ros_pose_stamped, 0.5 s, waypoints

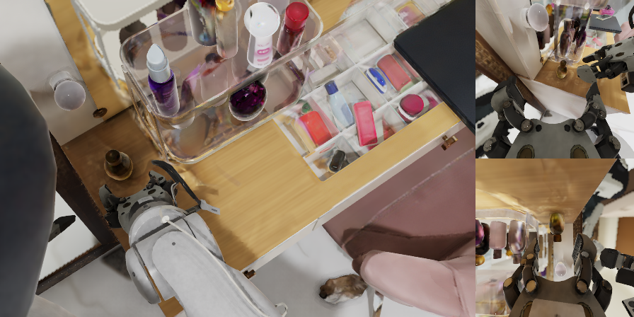R 330 130 79, 37 59 -72, -84 54 1, 68. L 257 232 127, 96 -15 -24, -15 -99 3, 121. Camera 147 -145 953, 32 16 -93, 45 -89 0
right_pose: {position: {x: 0.3295, y: 0.1302, z: 0.0795}, orientation: {x: -0.444, y: 0.814, z: 0.183, w: 0.327}}
right_gripper: {position: 0.0683}
left_pose: {position: {x: 0.2575, y: 0.2322, z: 0.1268}, orientation: {x: 0.785, y: -0.047, z: 0.616, w: 0.058}}
left_gripper: {position: 0.1206}

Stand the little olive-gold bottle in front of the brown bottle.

right_pose: {position: {x: 0.3457, y: 0.1660, z: 0.0755}, orientation: {x: -0.448, y: 0.814, z: 0.176, w: 0.324}}
right_gripper: {position: 0.0676}
